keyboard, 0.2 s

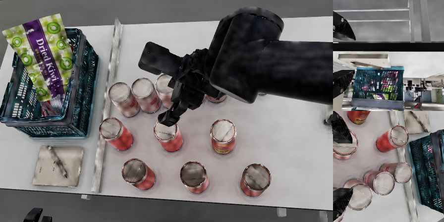R -113 694 314, -50 85 15, 29 1 96, 79. L -494 833 53, 7 31 95, 3 -95 30, 54. Camera 866, -15 91 38, 99 16 0

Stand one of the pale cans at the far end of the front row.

R> d25 w8 e2
